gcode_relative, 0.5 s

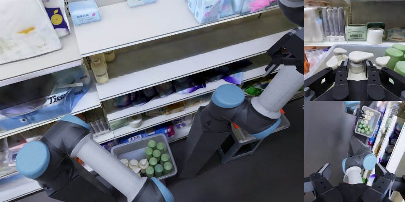R -196 -268 602, 10 -2 -99, 96 27 9, 85. L -14 56 -463, 96 6 -26, 6 -100 0, 28. Camera -327 66 939, 49 -17 -85, -34 -94 0

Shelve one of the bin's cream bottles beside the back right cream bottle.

T2 G91 G1 X0.0 Y-0.9 Z29.0 A0.1 B-0.1 C3.0 S0.0
